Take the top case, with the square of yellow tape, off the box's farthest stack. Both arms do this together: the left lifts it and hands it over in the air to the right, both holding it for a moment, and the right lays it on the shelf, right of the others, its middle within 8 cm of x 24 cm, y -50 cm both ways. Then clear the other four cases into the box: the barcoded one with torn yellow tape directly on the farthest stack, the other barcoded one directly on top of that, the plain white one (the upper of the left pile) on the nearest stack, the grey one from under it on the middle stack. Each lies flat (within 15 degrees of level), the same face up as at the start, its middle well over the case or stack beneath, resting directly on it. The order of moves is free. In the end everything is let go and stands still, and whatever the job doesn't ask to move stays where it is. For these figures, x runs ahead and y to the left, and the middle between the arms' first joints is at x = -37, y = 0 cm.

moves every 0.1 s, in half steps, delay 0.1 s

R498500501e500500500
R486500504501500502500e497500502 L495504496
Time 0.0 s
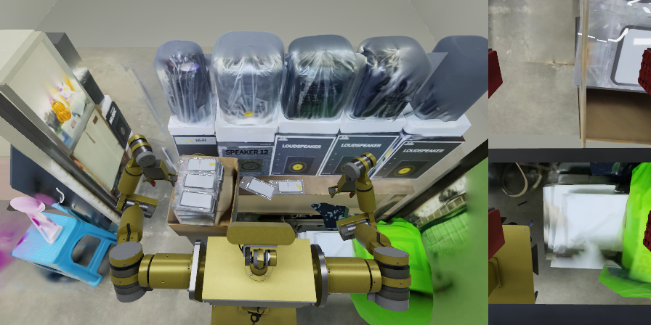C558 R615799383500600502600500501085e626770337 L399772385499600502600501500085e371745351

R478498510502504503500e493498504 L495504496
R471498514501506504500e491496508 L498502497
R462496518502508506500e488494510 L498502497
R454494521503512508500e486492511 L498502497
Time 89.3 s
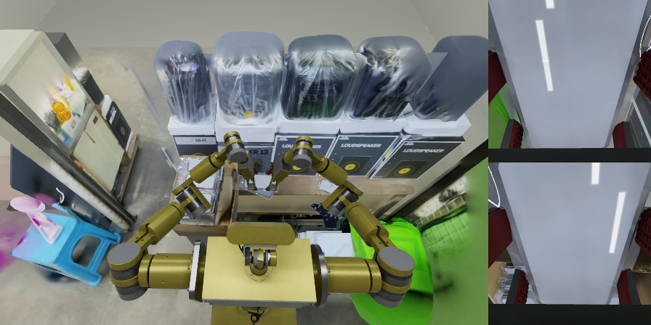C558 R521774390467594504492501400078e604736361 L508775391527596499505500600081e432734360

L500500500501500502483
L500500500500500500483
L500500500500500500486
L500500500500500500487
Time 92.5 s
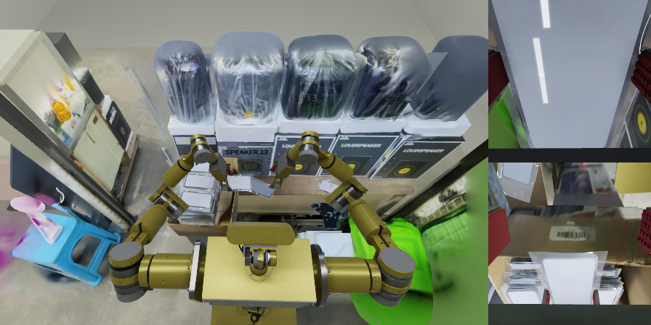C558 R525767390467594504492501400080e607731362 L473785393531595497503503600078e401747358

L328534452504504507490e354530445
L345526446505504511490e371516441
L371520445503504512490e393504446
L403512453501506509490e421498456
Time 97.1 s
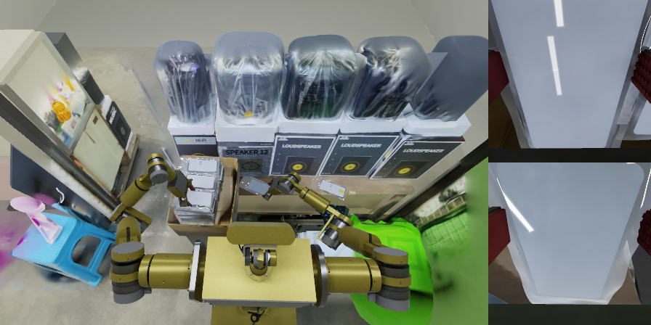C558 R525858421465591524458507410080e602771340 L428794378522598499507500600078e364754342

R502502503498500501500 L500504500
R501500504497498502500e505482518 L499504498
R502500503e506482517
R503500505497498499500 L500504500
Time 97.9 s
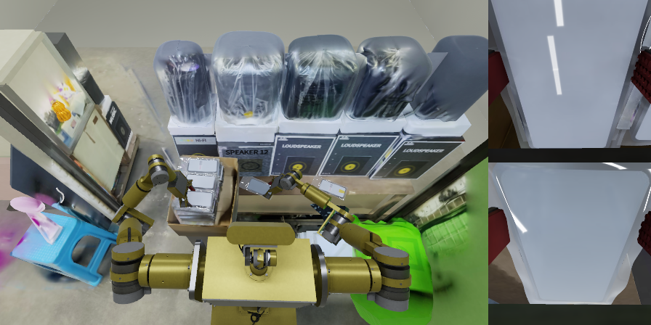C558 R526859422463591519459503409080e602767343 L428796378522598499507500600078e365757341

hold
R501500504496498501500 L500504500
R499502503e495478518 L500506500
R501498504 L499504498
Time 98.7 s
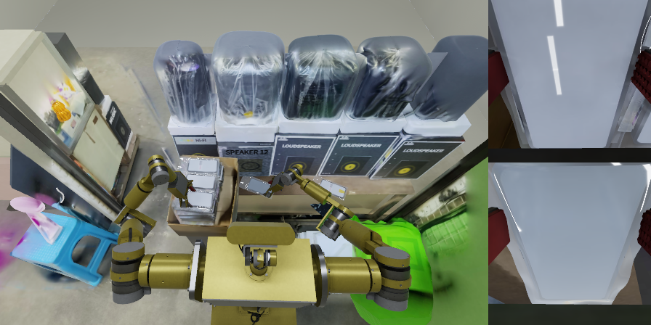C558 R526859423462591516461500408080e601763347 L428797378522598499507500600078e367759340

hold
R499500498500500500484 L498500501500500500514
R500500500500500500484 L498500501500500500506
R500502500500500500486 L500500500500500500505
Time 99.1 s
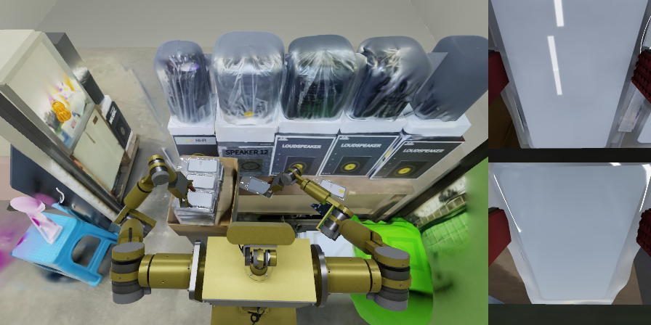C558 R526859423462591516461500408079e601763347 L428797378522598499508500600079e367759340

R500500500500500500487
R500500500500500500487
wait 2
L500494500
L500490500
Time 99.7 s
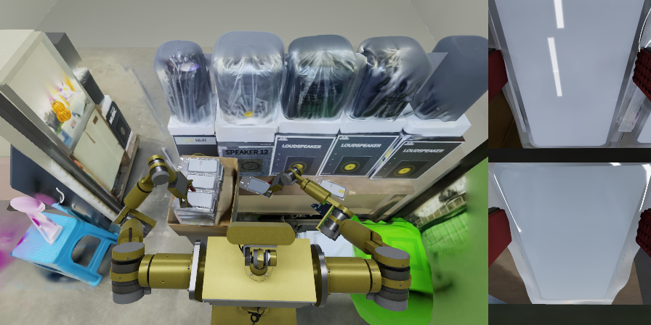C558 R526859423462591516461500408079e601763347 L428797378522598499508500600080e367758340

R500488500 L501480502
R501476502 L501472502
R506456498 L509454499
R513440494 L516440495e535478535
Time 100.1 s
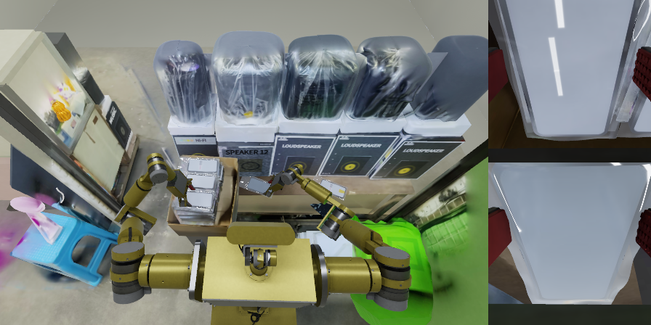C558 R526855423462591516461500408079e602763347 L429792377522598498508500600081e368757342

R509462499 L512462497e529490522
R504490502 L508488502
hold
hold
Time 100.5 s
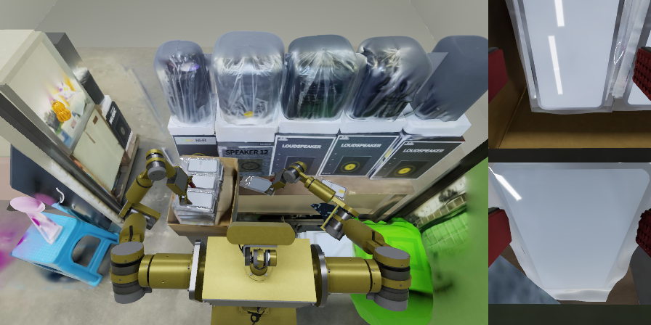C558 R528849422462591516461500408079e606763347 L431785377522598499508499600081e372754347

hold
L516500506e512500507
L563498523499498496500e546498523
L624494541499496491500e589494542
L674486547502496492500e626484551
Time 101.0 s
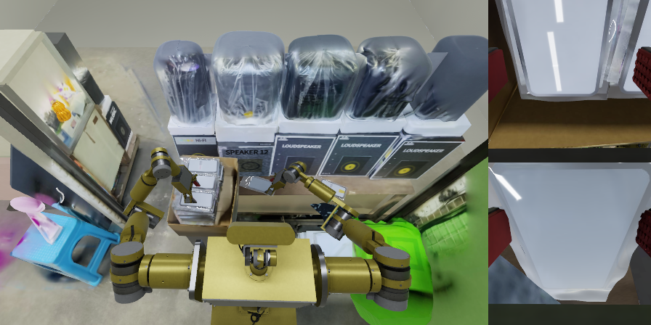C558 R528849422462591516461500408079e606763347 L440785380524597498507500600081e380753350

L706474545506498494500e655470552
L718464535509500496500e668454541
L712456522514500500500e662442526
L687452509518502502500e645440510
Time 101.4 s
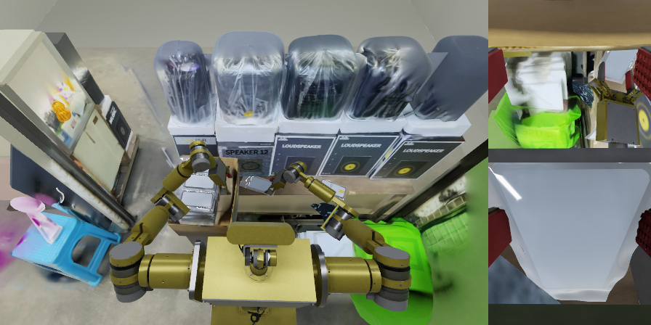C558 R528849422462591516461500408079e606763347 L482780389528596504504495600081e409747358

L646456500518504502500e614448500
L589470494512502500500e564464496
L536488496e514480503
L506498498e488484510
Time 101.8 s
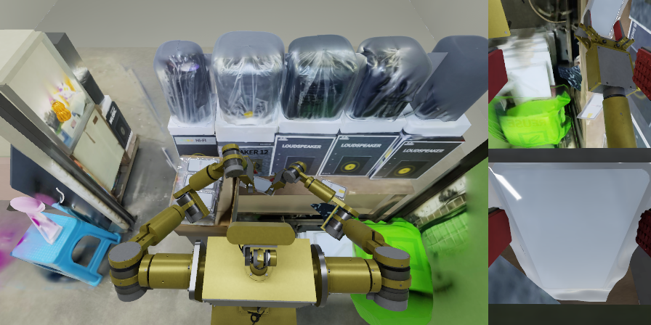C558 R528849422462591516461500408079e606763347 L508772390528595514505484599081e432739358

Le482484512
Le482484512
Le482484512
Le482484512
R500490500
R500480500
R498476501
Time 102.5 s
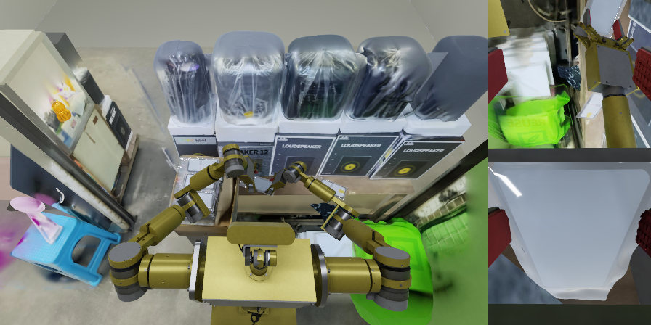C558 R528848422462591516461500408079e606763347 L508772390527595514505484599081e433739358

R499474503
R501484502
R501496502
hold
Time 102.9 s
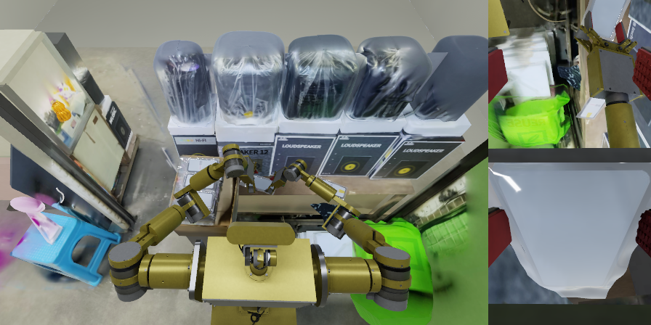C558 R528844422462591516461500408079e607762348 L508772390527595514505484599081e433739358

hold
R494486499498500501490e499496503
R481452493496498505490e503490508
R467406483497494509490e508482512
R460364471499490513490e514478515
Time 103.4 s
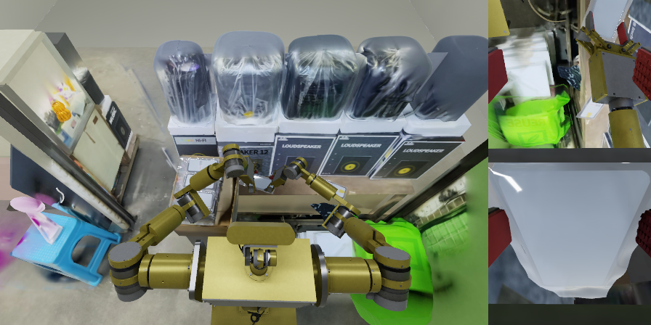C558 R525837421460591514462497407079e608760349 L508772390527595514505484599081e433739358

R459338455499486513490e515472519
R469326441500482512490e516464521
R482326428504478509490e516462521
R501340421506476506490e515464519
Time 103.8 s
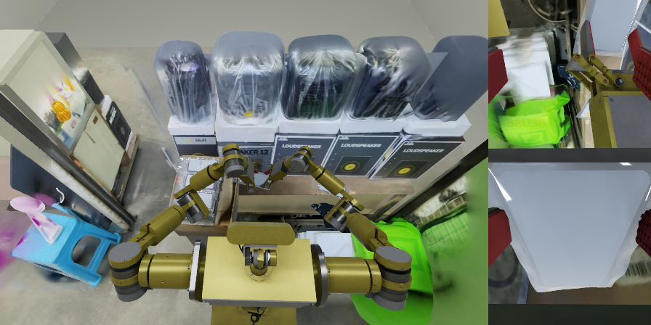C558 R518804409451587507474493404079e610754353 L508772390527595514505484599081e433739358

R514362419508476502490e512464518
R522390428509478499490e510468515
R524422446508482497490e508474512
R515454469506490498490e504484507
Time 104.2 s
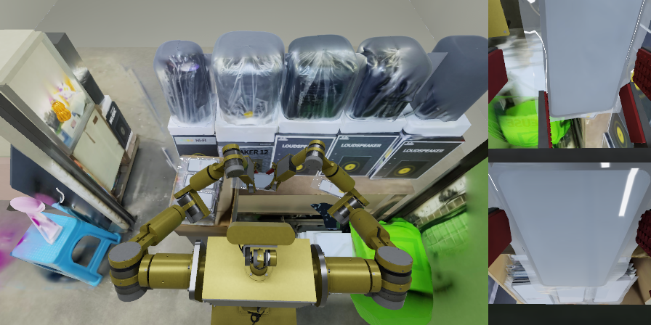C558 R521777393450586503490498401079e613748356 L508772390527595514505484599081e433739358

R505482490e501494502
hold
hold
hold
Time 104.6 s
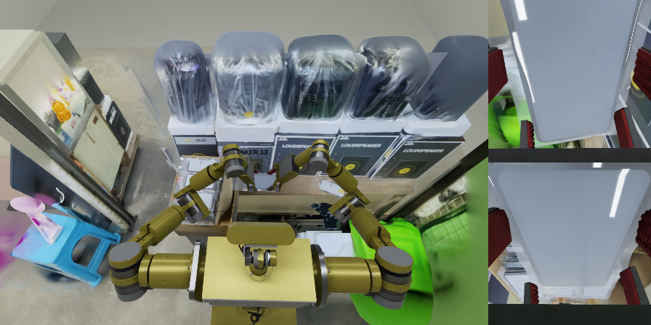C558 R522773390450586504493500400079e614746356 L508772390527595514505484599081e433739358

hold
L501502502
L502506503
L502506503499500498500
L501506504
L501506504499500498500
L502506503
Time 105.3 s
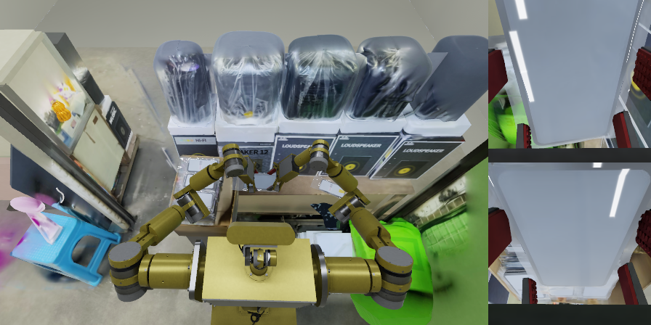C558 R522773390450586504493500400079e614746356 L508773390528595513504485599081e432740358

L502506503499500498500
L499504503
L499504503497500499500
L501502504494500499500
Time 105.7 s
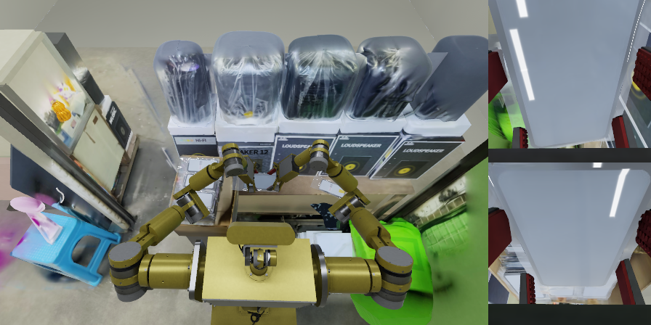C558 R522773390450586504493500400079e614746356 L508774391529595513504486599081e432741357

L501502504494500499500
hold
L500502500494502502500
L500504500488502500500
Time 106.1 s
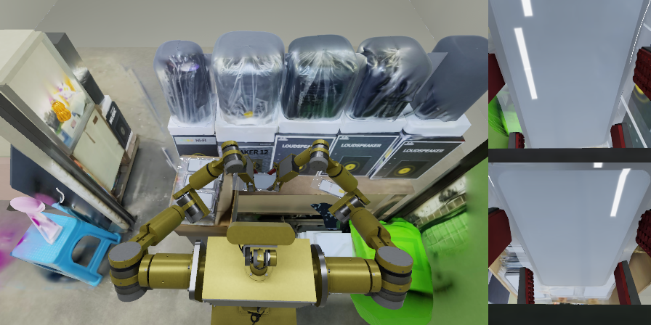C558 R522773391450586504492500400079e614746356 L508775391529595509504490599081e432740358

L501504502488500500500
L501504502488500500500e492478510
L500504500490500499500e490476511
L497502502
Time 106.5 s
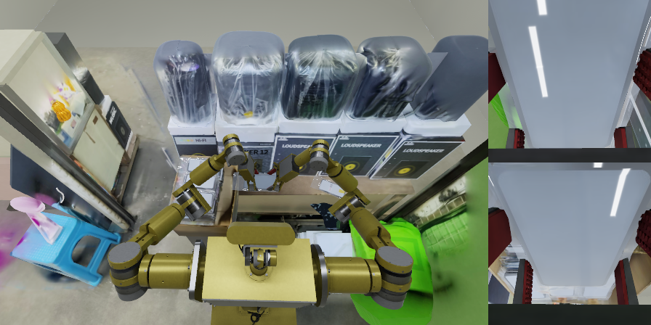C558 R522773391450586504493500400079e614746356 L509776391529596500505498600081e432737359

hold
hold
hold
L498500501501500502483
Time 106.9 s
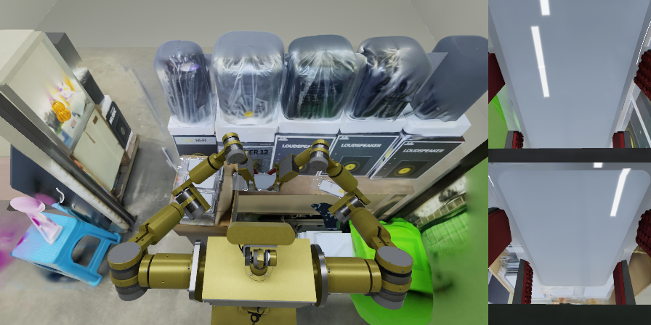C558 R522773391450586504493500400079e614746356 L509776391529596499504500600081e431736359

L500500500500500500484
L501500502500500500486
L500500500500500500487
L500500500500500500487
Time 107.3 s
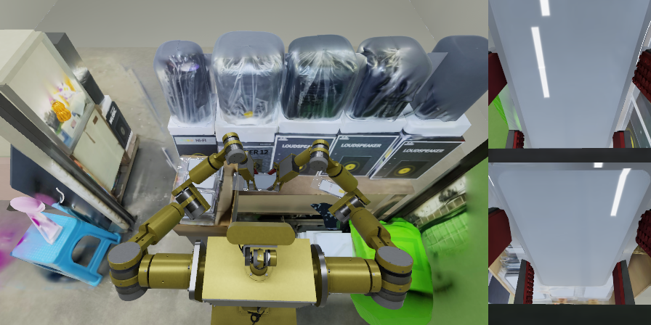C558 R522773391450587504492500400079e614746356 L509776391529596499505500600079e431735359

hold
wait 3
R500500500500500500514
R500500500500500500506
R500500500500500500505
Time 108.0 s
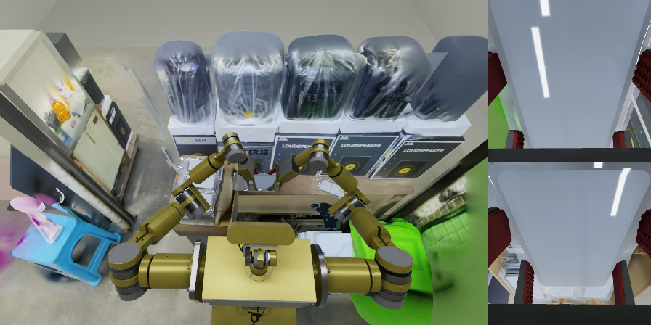C558 R522773391450587504492500400079e614746356 L509776391529596499505500600079e431735359

hold
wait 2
R502492499
R504482499
R516470502
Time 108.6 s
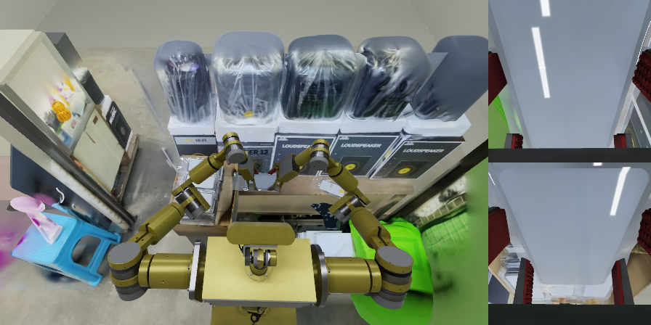C558 R523772390450587503493500400080e614746357 L509776391529596499505500600079e431735359

R524462501
R516476502
R504492502
hold
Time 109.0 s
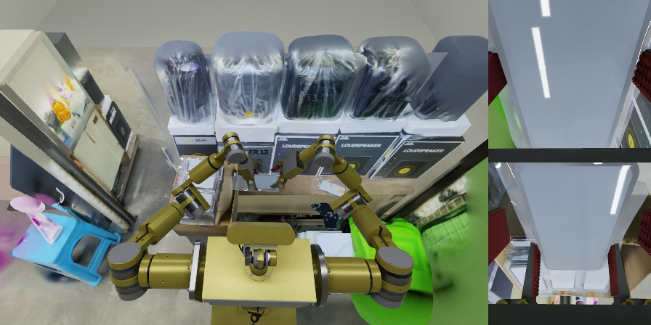C558 R526766391450586504493500400080e615743358 L509776391529596499505500600079e431736359

hold
L483506506e489504502
L440520522497500499490e458520506
L383538540e416536507
L334550549496498501490e382546503
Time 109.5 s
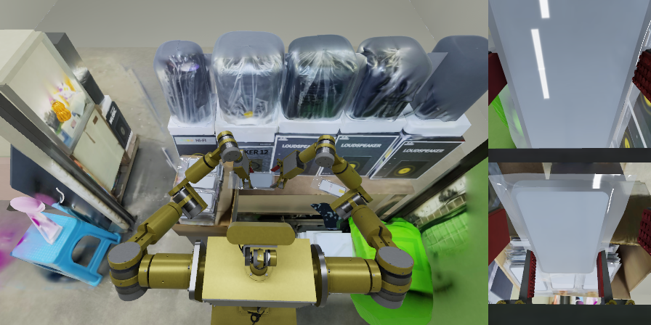C558 R526766391450586504493500400080e615743358 L500779395529596499505500600079e424738360

L299554547e361548492
L281552538501498504490e353544479
L278542523502500506490e355534468
L300528508503500508490e372520464
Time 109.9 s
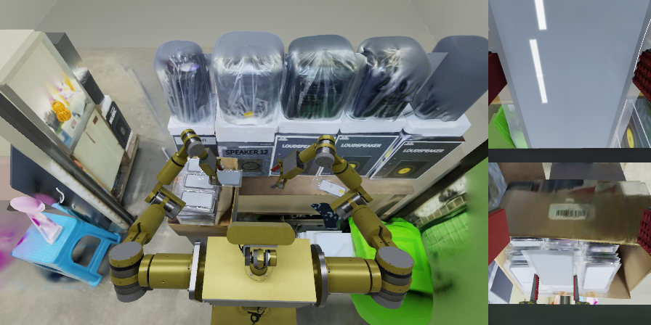C558 R526766391450586504493500400080e615743358 L458789404528596498505501600079e397747358

L342518500503498508490e401512465
L404510496e439506475
L463504498e476502489
L492500498
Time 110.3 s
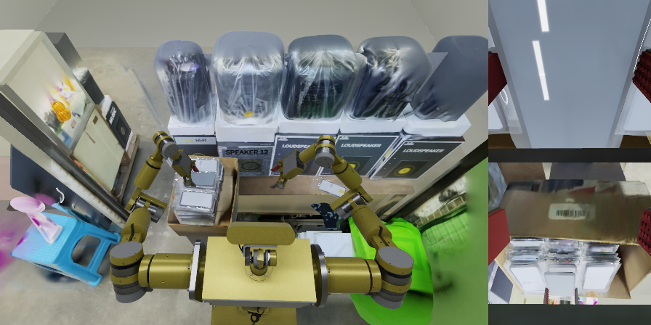C558 R526766391450586504493500400080e615743358 L430792404524597499505500600079e379750352

hold
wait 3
L500504500501502502490
L501506502
L500506500
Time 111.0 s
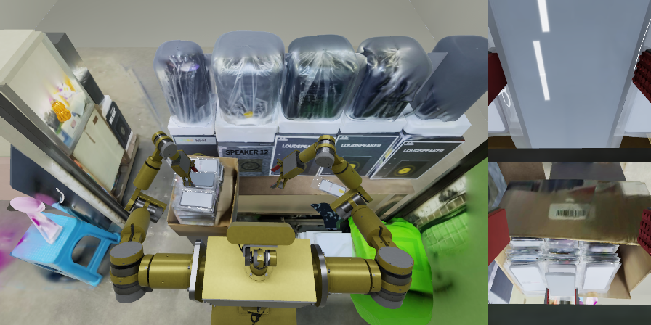C558 R526766391450586504493500400080e615743358 L430793404523597499505500600079e378750352

L500504500
L500504500
L500504500
L500506500
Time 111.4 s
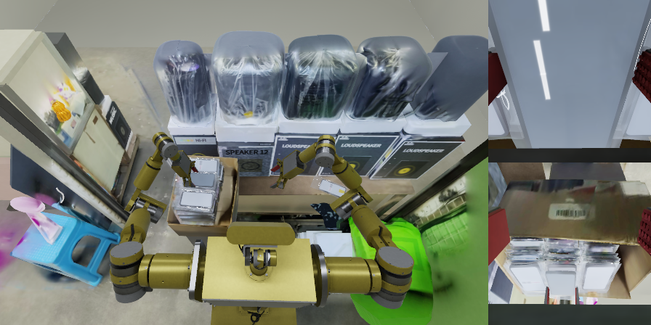C558 R526766391450586504493500400080e615743358 L430793404523597499506500600079e378750352

L500506500
L500506500
L500504500
L500504500
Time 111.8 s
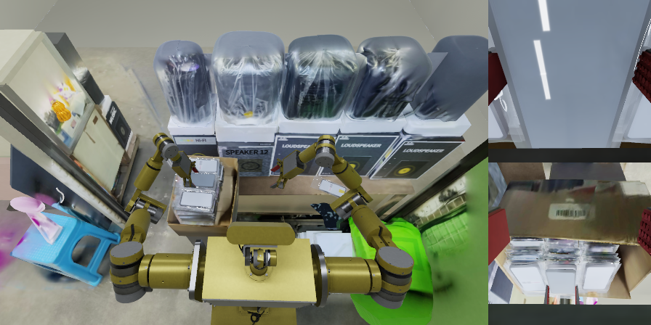C558 R526766391450586504493500400080e615743358 L430794404523597499506500600079e378751351

L500506500
L500506500
hold
hold
